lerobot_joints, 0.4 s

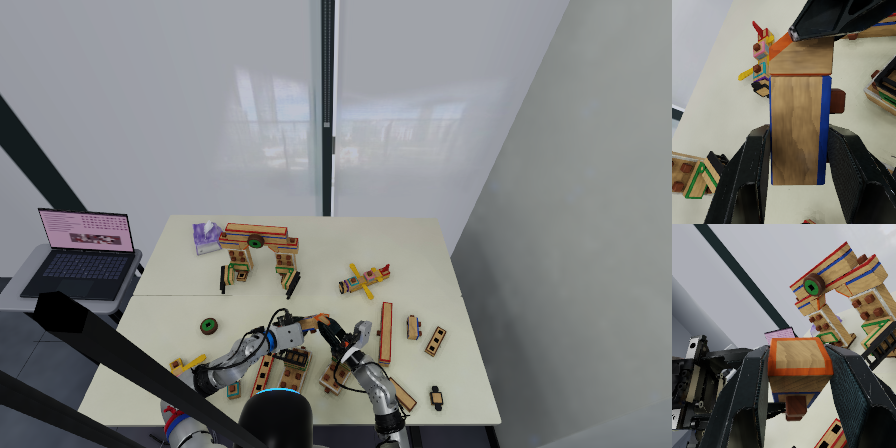R joints -18 -26 -3 -24 78 29 7, 325 -69 212, 74 64 21, 61 -50 -61, 31. L joints -68 51 -37 -31 -33 58 -23, 327 -12 191, 56 -69 -46, -79 -26 -56, 32. Camera -62 -68 1000, 68 -4 -73, -3 -100 2
{"right_j1.pos": -17.5, "right_j2.pos": -26.1, "right_j3.pos": -3.3, "right_j4.pos": -23.7, "right_j5.pos": 77.9, "right_j6.pos": 29.0, "right_j7.pos": 7.3, "right_grip.pos": 38, "left_j1.pos": -68.0, "left_j2.pos": 50.7, "left_j3.pos": -36.9, "left_j4.pos": -30.8, "left_j5.pos": -32.9, "left_j6.pos": 58.1, "left_j7.pos": -22.8, "left_grip.pos": 39}

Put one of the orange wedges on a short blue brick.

{"right_j1.pos": -17.4, "right_j2.pos": -25.5, "right_j3.pos": -3.4, "right_j4.pos": -23.4, "right_j5.pos": 76.9, "right_j6.pos": 28.9, "right_j7.pos": 8.3, "right_grip.pos": 0, "left_j1.pos": -68.2, "left_j2.pos": 50.7, "left_j3.pos": -36.8, "left_j4.pos": -30.8, "left_j5.pos": -33.4, "left_j6.pos": 58.5, "left_j7.pos": -22.7, "left_grip.pos": 52}
